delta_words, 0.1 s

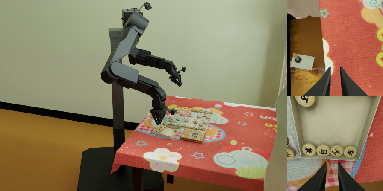R 89 744 1577, 0 100 0, -49 0 -87, 18. L 273 686 2121, 50 83 -25, -44 0 -90, 16. Base. Camera 797, 0 34 94, 100 0 0

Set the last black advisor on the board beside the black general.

R left 7 down 14 near 7 cw 1 tipleft 1 open 1 L right 0 tipaway 0
